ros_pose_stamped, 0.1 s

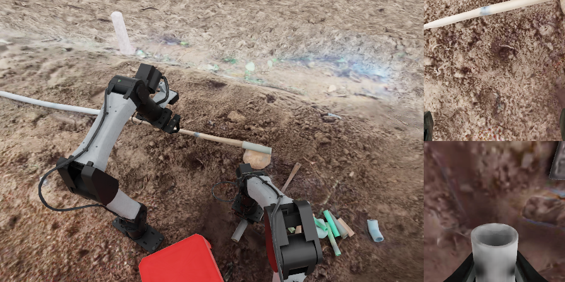R 240 -51 399, -3 -3 -100, 0 -100 3, 27. L 278 313 671, 45 1 -89, 2 -100 0, 98. Camera -143 -142 1254, 56 35 -75, 53 -85 0
right_pose: {position: {x: 0.2399, y: -0.0512, z: 0.3991}, orientation: {x: 1.000, y: -0.001, z: -0.017, w: 0.015}}
right_gripper: {position: 0.0266}
left_pose: {position: {x: 0.2784, y: 0.3127, z: 0.6706}, orientation: {x: -0.973, y: -0.009, z: -0.231, w: 0.004}}
left_gripper: {position: 0.0981}

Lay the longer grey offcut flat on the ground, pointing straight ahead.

right_pose: {position: {x: 0.2399, y: -0.0504, z: 0.3953}, orientation: {x: 1.000, y: -0.001, z: -0.015, w: 0.014}}
right_gripper: {position: 0.0204}
left_pose: {position: {x: 0.2784, y: 0.3126, z: 0.6708}, orientation: {x: -0.973, y: -0.009, z: -0.231, w: 0.004}}
left_gripper: {position: 0.0982}
